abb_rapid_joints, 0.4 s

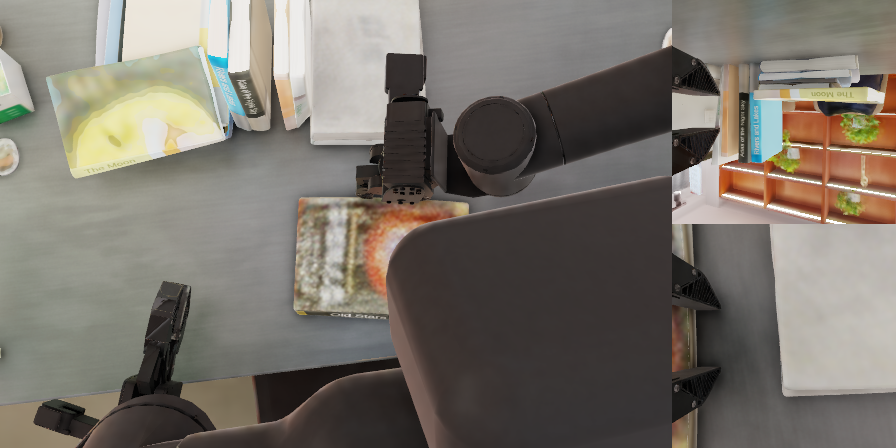R joints -69 -27 110 -114 -149 -17 -71, 274 -11 10, 1 0 -100, -17 -99 0, 54. L joints 63 50 -15 -107 119 -14 -64, 162 287 96, 95 -31 3, -3 2 100, 31. Camera 97 94 893, 16 -2 -99, -12 -99 0
T_ROB_R: MoveAbsJ [-68.8,-26.9,110.4,-114.3,-149.1,-17.3,-71.4], vmax, fine, tool0;
T_ROB_R: g_MoveTo 53.8;
T_ROB_L: MoveAbsJ [63.5,50.4,-15.0,-107.2,118.9,-14.0,-64.0], vmax, fine, tool0;
T_ROB_L: g_MoveTo 31.1;

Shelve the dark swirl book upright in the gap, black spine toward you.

T_ROB_R: MoveAbsJ [-68.2,-25.9,112.1,-117.6,-148.2,-21.5,-72.2], vmax, fine, tool0;
T_ROB_R: g_MoveTo 54.5;
T_ROB_L: MoveAbsJ [64.4,44.1,-18.2,-103.1,114.2,-15.1,-67.2], vmax, fine, tool0;
T_ROB_L: g_MoveTo 32.2;
